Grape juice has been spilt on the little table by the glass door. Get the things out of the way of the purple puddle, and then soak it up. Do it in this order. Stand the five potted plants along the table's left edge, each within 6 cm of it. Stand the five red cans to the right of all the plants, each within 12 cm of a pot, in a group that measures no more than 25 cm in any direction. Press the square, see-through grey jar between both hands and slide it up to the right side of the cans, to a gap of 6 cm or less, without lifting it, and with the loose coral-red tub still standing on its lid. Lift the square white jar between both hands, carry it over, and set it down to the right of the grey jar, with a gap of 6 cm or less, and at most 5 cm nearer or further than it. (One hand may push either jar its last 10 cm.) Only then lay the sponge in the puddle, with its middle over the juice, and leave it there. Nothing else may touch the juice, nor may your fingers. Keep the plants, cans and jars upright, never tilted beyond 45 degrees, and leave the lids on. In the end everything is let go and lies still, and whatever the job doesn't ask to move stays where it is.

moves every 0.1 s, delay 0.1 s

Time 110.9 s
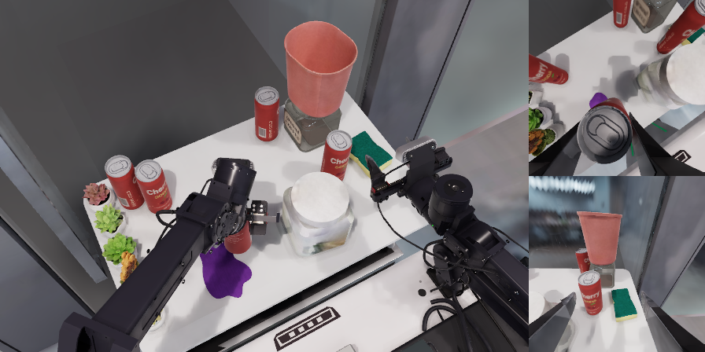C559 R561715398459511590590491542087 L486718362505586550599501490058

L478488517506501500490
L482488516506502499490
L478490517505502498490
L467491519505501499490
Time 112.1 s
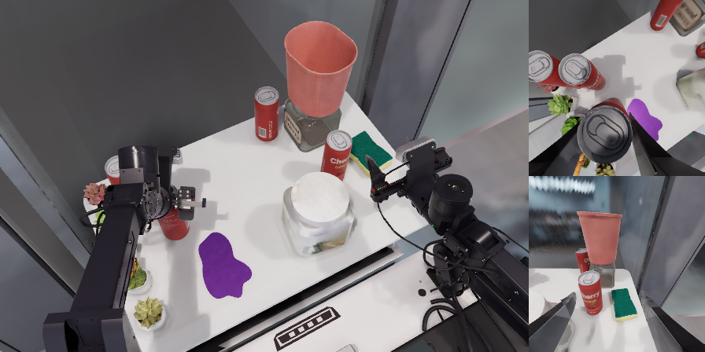C559 R561715398459511590590491542087 L453721371504586550599501490058

L476497515505501500490
L481499515506502500490
L484502517506503499490
L480504517505502499490
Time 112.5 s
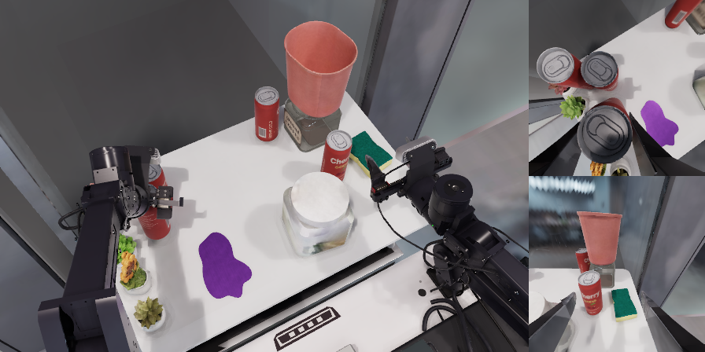C559 R561715398459511590590491542087 L443725374503586550600501491058

L483504514505502500490
L490502514505503500490
L496498514506503499490
L499500510504502499490
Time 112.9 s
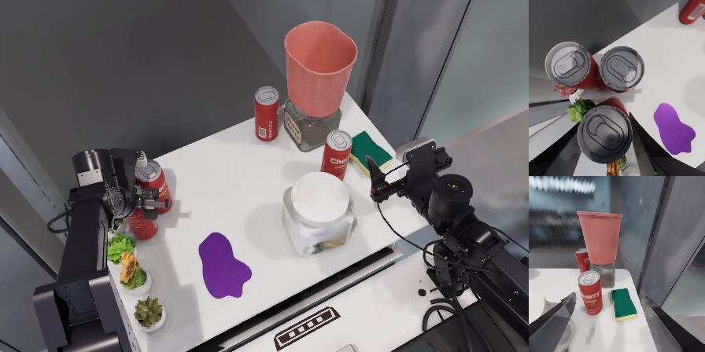C559 R561715398459511590590491542087 L436729376503586550600502491058

L501500508504502499490
L501501507503502499490
L502499506503501498490
L503499505502501498490
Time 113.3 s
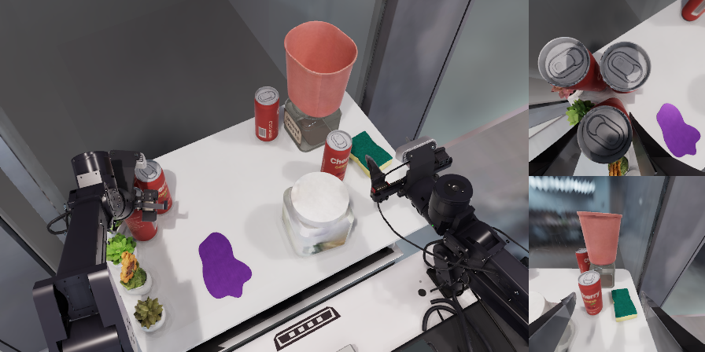C559 R561715398459511590590491542087 L435731376503586550599502490058

L503501503
L503503501500501498490
L503503501
L503503501
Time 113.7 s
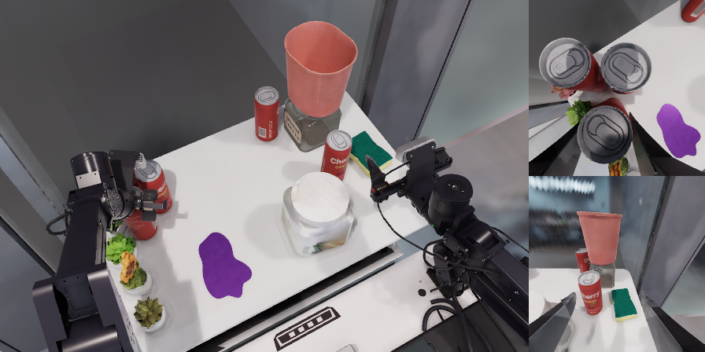C559 R561715398459511590590491542087 L435731376504586551599502490058

L503503501500501499514
L503502501500501499514
L503502501500501499512
L503502501
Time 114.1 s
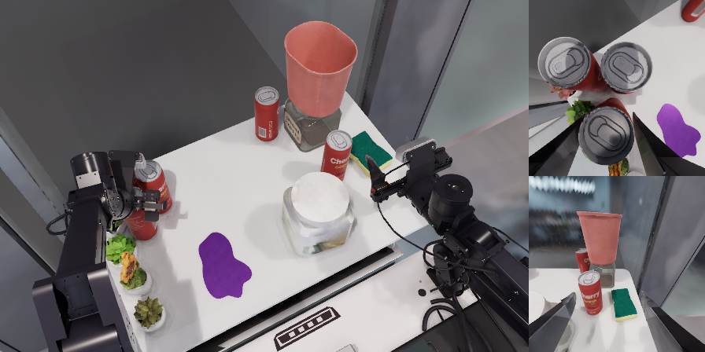C559 R561715398459511590590491542087 L435732376504586550599501490069

L503501501
L503501501
L503501501
L503501501
L503502501
L503501501
L502501501
hold
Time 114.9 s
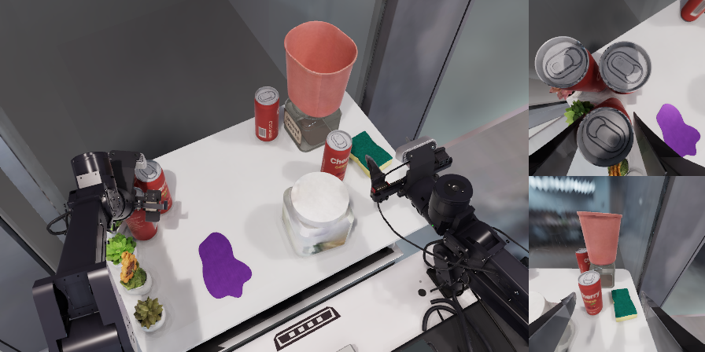C559 R561715398459511590590491542087 L436732376504586550599501489070

hold
hold
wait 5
L500491499
L500481499
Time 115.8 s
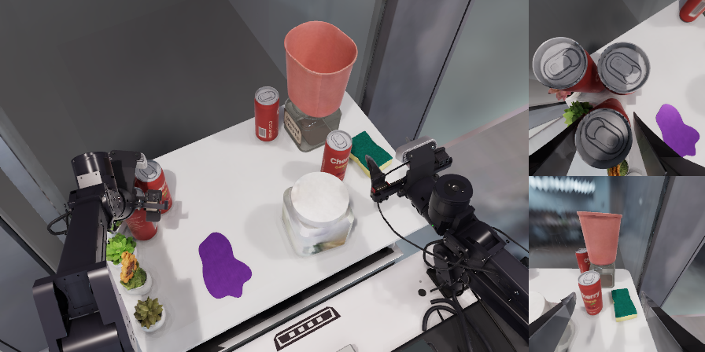C559 R561715398459511590590491542087 L436732376505586550599501489070

L500468501
L500458503
L511459514
L521464524500500499500
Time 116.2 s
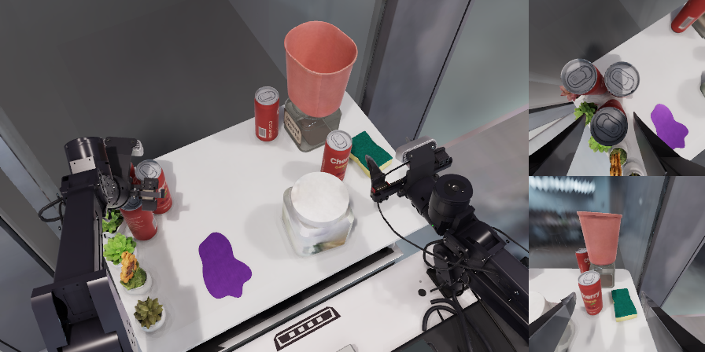C559 R561715398459511590590491542087 L436721379505586551599501488070

L528480527500501499505
L527495523500501499505
L526501522500500499500
L515499515
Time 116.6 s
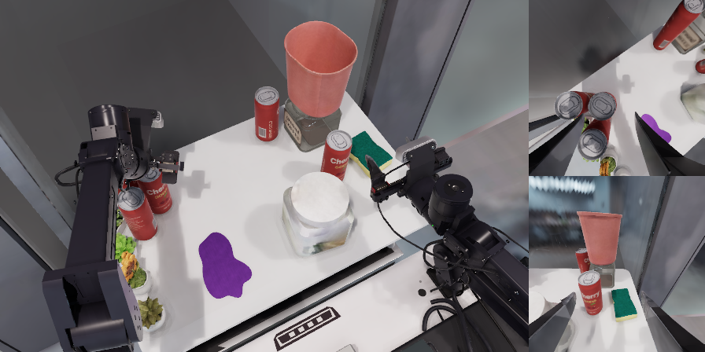C559 R561715398459511590590491542087 L447714389509585552599500484074

L515498517503501500500
L518497523505502499500
L526498529507504499500
L519497520505503499500
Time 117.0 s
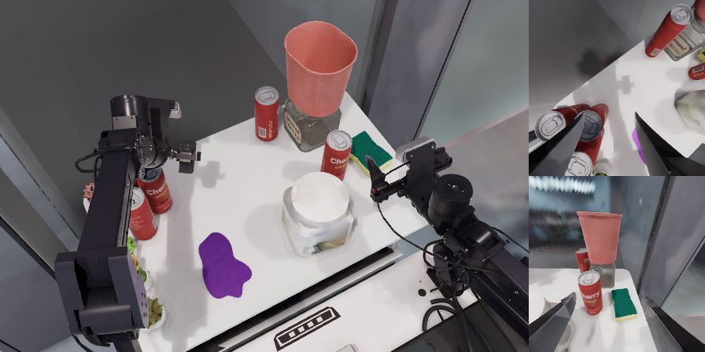C559 R561715398459511590590491542087 L455715396511583554598499481074

L518496520505503498505
L520496524507504498505
L527497529508506497500
L520497519506504498500
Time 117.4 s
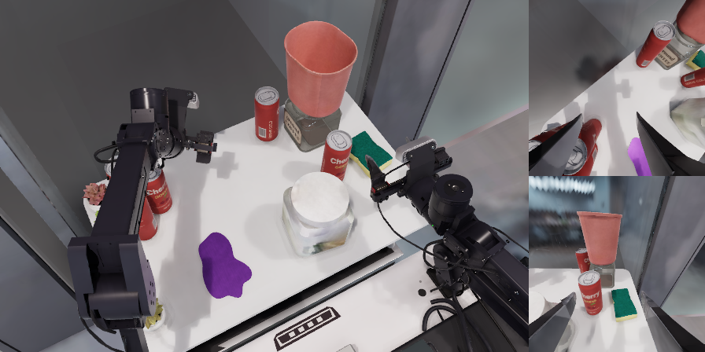C559 R561715398459511590590491542087 L463716403517580558597498475078

L518495520506504498500
L520495525507505498500
L528497529509507497500
L521498519506505498500
